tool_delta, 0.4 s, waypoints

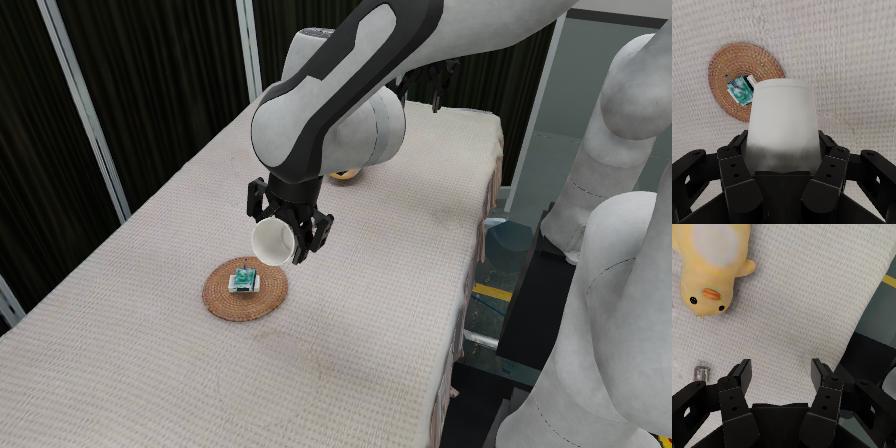R 168 467 898, 1 100 1, 100 -1 2, 58. L -83 530 554, -23 97 -8, 85 16 -51, 59. Camera 692, 0 66 75, 100 -1 0

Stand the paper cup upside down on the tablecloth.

R500500500500500500499 L547495493500550488499
